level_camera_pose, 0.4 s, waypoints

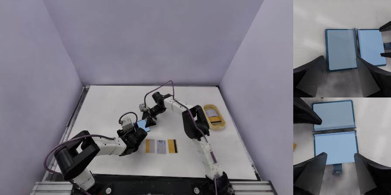R -22 824 510, -79 54 -29, -34 0 94, 57. L -109 821 427, -23 50 83, 92 -16 35, 72. Camera 857, -1 75 66, 100 1 0
R494706377421554471466500594057 L473705357477550583592484535072

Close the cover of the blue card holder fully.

R495711376422554470466503594056 L472708356475551583592486536072
